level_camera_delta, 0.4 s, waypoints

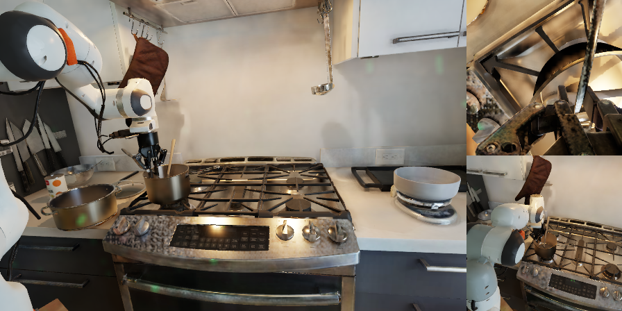R -330 288 905, 0 100 -2, 67 2 74, 22. Camera 429, -2 26 97, 100 8 0

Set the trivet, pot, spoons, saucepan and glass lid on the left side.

R498502509502501499478
